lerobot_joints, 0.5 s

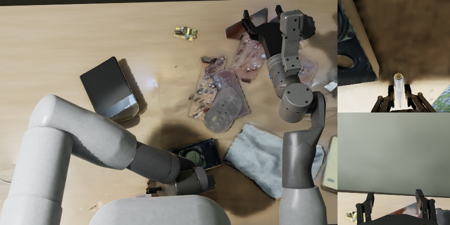R joints 1 9 1 -101 8 27 7, 576 -237 250, 96 13 -25, 13 -99 -1, 72. L joints -71 -4 129 -92 -135 60 56, 168 50 14, -5 33 -94, -99 -15 0, 19. Camera 112 3 1172, 24 -1 -97, -3 -100 0
{"right_j1.pos": 0.8, "right_j2.pos": 9.0, "right_j3.pos": 1.1, "right_j4.pos": -100.8, "right_j5.pos": 8.1, "right_j6.pos": 27.0, "right_j7.pos": 7.1, "right_grip.pos": 100, "left_j1.pos": -70.6, "left_j2.pos": -3.6, "left_j3.pos": 128.5, "left_j4.pos": -92.3, "left_j5.pos": -135.1, "left_j6.pos": 59.8, "left_j7.pos": 56.2, "left_grip.pos": 26}

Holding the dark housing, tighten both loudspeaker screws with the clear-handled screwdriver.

{"right_j1.pos": 0.8, "right_j2.pos": 9.0, "right_j3.pos": 1.1, "right_j4.pos": -100.8, "right_j5.pos": 8.1, "right_j6.pos": 27.0, "right_j7.pos": 7.1, "right_grip.pos": 100, "left_j1.pos": -70.3, "left_j2.pos": -3.5, "left_j3.pos": 128.5, "left_j4.pos": -91.9, "left_j5.pos": -134.7, "left_j6.pos": 60.1, "left_j7.pos": 55.7, "left_grip.pos": 0}
